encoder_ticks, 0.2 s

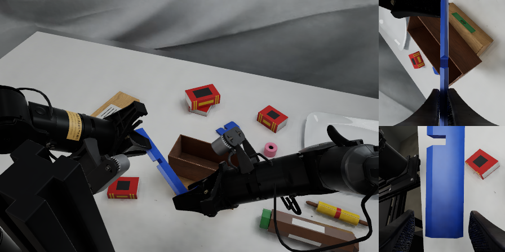R joints 29 99 -41 83 56 -96, 181 11 144, -17 84 -51, 83 -16 -53, 51. L joints -36 59 -30 6 19 96, 213 108 198, 57 -47 -67, -33 61 -72, 7. Camera -100 -86 616, 66 23 -72, 32 -95 0
2377,3170,1577,2987,2680,957,51,1635,2721,1705,2118,2269,3145,7

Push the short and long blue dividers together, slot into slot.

2333,3135,1574,2938,2703,983,51,1713,2719,1704,2107,2271,3162,0
